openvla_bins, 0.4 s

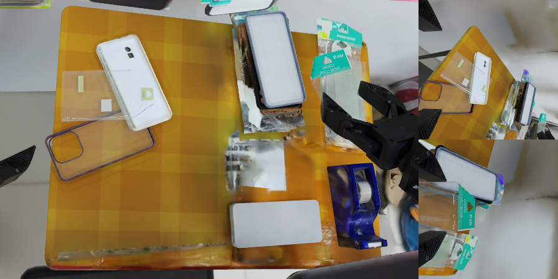R 219 -75 900, -45 -57 69, 90 -27 35, 71. L -265 -32 742, 43 -32 84, 60 80 0, 103. Camera 903, 27 -20 -94

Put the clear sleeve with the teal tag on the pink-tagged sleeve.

154 119 163 122 139 158 173 128 128 128 128 128 128 255
